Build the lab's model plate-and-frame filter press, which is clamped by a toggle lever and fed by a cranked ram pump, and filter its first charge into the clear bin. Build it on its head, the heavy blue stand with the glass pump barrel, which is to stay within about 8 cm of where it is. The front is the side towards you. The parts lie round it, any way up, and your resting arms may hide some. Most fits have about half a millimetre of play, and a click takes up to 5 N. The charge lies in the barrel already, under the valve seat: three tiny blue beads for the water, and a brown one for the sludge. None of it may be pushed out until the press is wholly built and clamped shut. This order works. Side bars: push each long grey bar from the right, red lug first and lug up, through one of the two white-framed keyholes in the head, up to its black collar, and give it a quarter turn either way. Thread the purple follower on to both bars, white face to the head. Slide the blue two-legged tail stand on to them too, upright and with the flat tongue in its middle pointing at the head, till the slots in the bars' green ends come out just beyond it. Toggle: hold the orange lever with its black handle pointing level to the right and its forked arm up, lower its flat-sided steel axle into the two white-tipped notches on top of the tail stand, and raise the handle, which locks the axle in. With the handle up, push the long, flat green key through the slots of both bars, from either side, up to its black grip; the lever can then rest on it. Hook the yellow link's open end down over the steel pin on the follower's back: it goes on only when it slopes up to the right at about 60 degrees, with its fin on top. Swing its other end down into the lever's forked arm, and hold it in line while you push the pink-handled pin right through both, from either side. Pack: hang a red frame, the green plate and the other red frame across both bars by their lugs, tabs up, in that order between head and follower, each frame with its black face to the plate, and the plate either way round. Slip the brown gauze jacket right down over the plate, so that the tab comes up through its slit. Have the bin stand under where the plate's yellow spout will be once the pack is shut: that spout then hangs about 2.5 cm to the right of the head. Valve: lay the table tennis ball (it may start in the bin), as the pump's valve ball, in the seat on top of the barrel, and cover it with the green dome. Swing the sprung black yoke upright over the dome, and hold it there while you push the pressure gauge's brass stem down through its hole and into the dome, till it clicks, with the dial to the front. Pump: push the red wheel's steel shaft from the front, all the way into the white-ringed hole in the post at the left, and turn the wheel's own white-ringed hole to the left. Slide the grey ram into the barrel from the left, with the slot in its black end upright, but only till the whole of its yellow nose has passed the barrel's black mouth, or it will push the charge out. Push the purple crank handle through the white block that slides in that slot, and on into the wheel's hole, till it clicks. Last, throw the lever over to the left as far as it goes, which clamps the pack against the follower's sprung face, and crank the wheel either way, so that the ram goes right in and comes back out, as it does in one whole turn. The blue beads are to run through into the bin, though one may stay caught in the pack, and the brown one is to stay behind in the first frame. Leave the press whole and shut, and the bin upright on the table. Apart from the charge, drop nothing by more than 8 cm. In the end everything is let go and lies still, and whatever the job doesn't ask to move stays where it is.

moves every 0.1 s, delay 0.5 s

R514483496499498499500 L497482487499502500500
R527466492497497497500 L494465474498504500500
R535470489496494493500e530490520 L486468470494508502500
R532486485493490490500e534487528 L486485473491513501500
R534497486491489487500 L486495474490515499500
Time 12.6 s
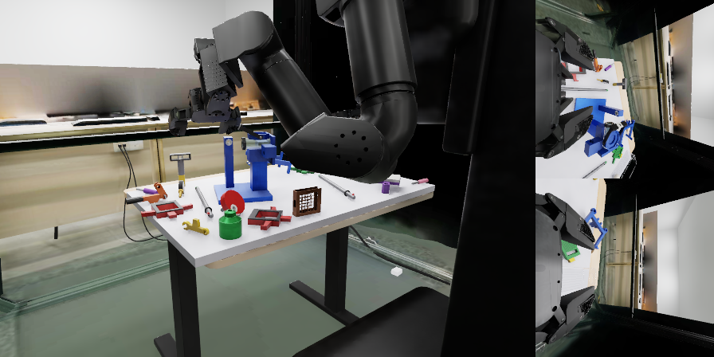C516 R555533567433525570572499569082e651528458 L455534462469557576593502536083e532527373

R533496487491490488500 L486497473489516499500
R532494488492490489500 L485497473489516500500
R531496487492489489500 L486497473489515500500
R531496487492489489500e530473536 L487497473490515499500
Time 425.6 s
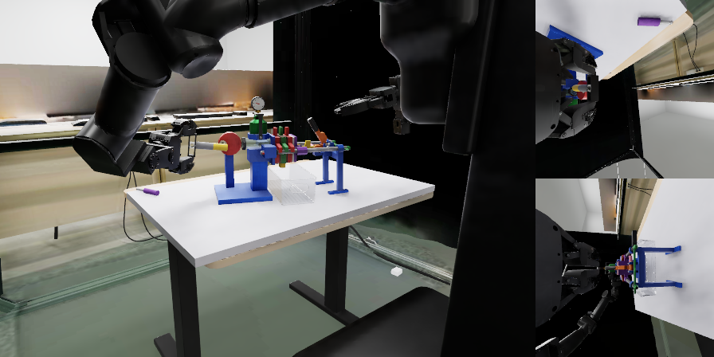C516 R548522507406526479522500403007e681463518 L449544483529505596510401502062e469486376

L507502504500501498490
L506501503500501498490
L506501503500500498490
L505500504500500498490
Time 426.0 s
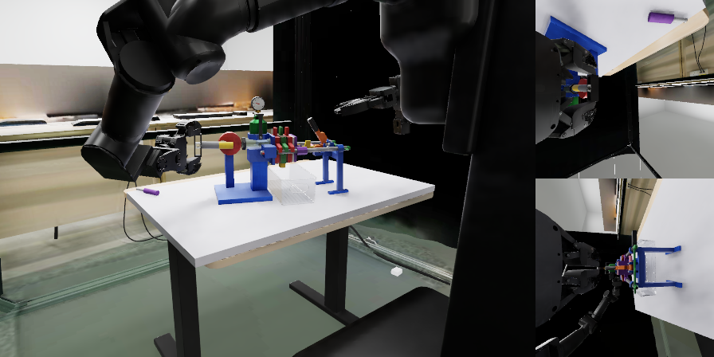C516 R548522507406526479522500403007e681463518 L451543485528502596505400501062e470488377

L504501502
L502501501
hold
hold
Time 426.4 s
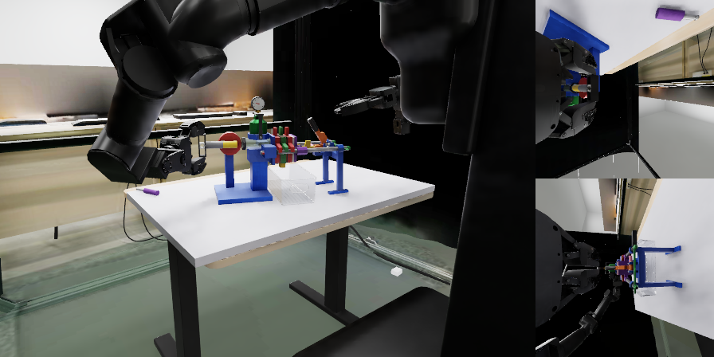C516 R548522507406526479522500403007e681463518 L453544487529501596502400500062e470489377

hold
L502500502
L504500503
L505500505
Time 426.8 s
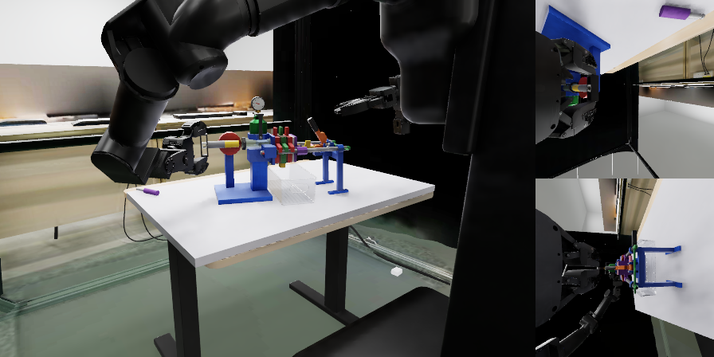C516 R548522507406526479522500403007e681463518 L455544488529501596501400500062e470489378

L505500504501501500490
L503500503
hold
hold
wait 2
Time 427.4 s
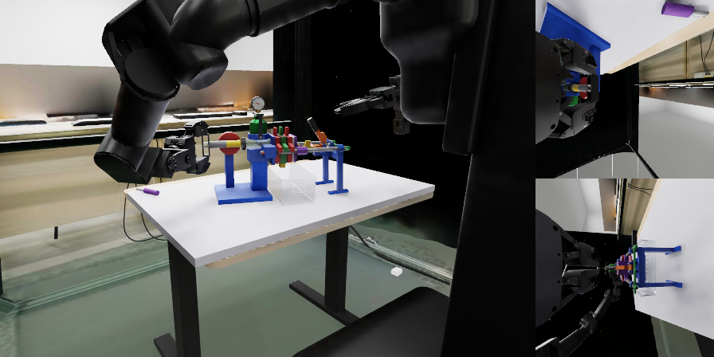C516 R548522507406526479522500403007e681463518 L456544489530501596501400501062e470490378

L501499500
L503499500
L504499500
L504501500
L506501501
L507501501
L507500501
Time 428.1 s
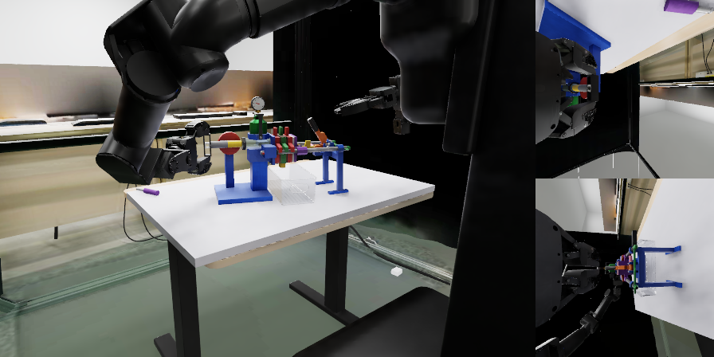C516 R548522507406526479522500403007e681463518 L457544490530500595501400499062e470490378

L502499500
hold
hold
hold
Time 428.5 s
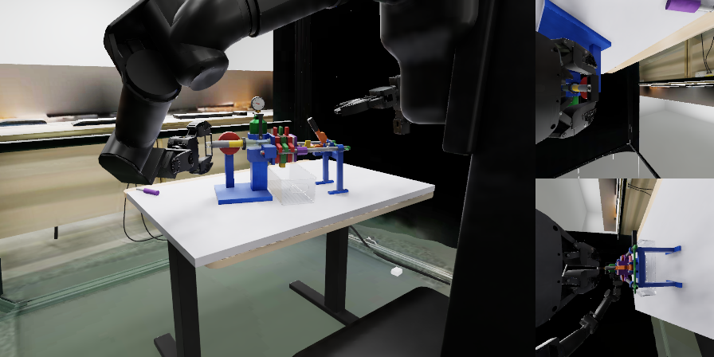C516 R548522507406526479522500403007e681463518 L458544490530500595501400500062e470490377

L506499501
L511499502
L514500503
L512500502
L509499502
L505499501
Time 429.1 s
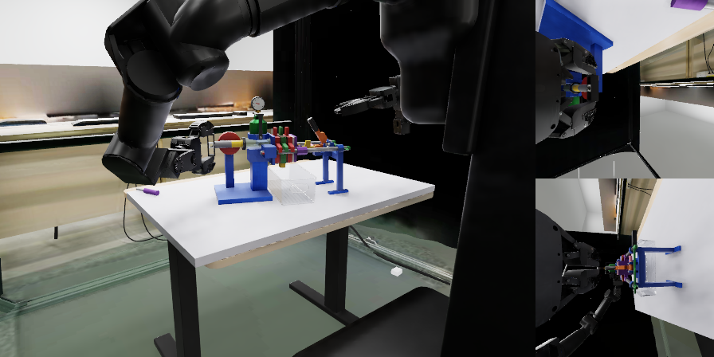C516 R548522507406526479522500403007e681463518 L459544490530500595501400500062e471490377

L505499501
L506500502
L507500502
L508499502
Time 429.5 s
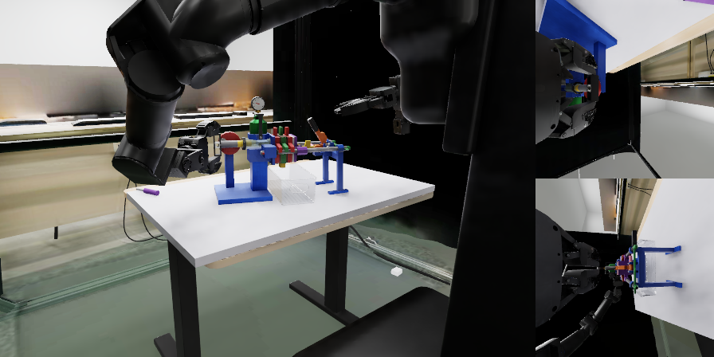C516 R548522507406526479522500403007e681463518 L463544491530500595501400500062e471489375

L508499502
L506499501
L504500501
L503500501
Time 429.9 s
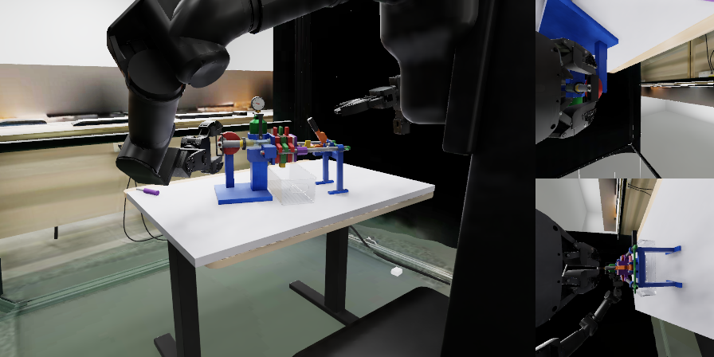C516 R548522507406526479522500403007e681463518 L465544491530500595501400500062e471489374

L503500501
L502499501
L502499501
L502500501
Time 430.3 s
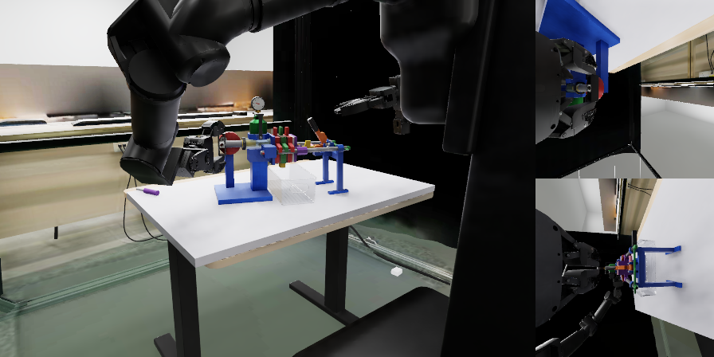C516 R548522507406526479522500403007e681463518 L466544492530500596501400500062e471489374

L502500501
L502500501
L502500501
L502500501
L502500500
L502500500
L503500501
L505500501
L504500501500500500515
L504500501500500499515
L503500501500501499513
L499501499500500500507
L498501499
L498501499
L498501499
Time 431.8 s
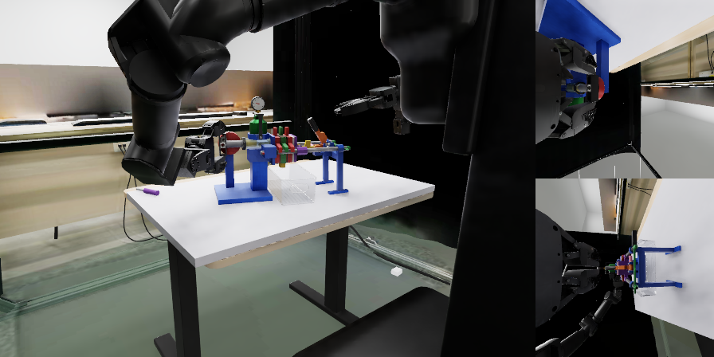C516 R548522507406526479522500403007e681463518 L467544492530500596501400500066e471489374

L498501499
L493502485499500501500
L487502471498499502500
L485505467497499502500
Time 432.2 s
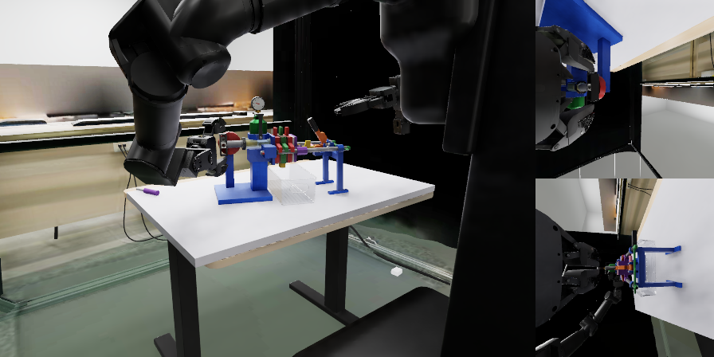C516 R548522507406526479522500403007e681463518 L468544492530499595500400499076e471489374

L484509480493497506500
L482513490489495511500
L481512496487495513500
L482512499487495513500
L481510502488494514460
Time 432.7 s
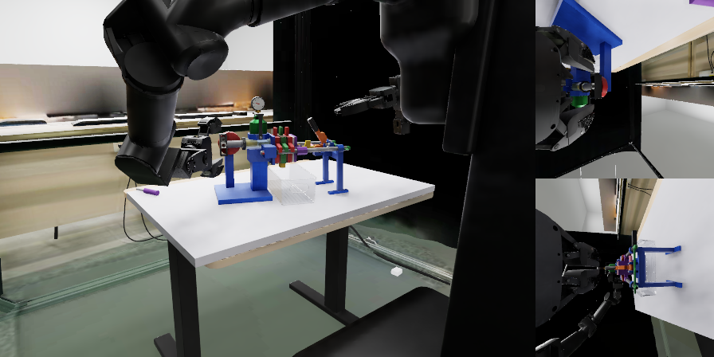C516 R548522507406526479522500403007e681463518 L465543486530500595501400500076e471486371

L481510502487494514460
L482510501487495513460
L481509501488495513475
L480508502488495514490
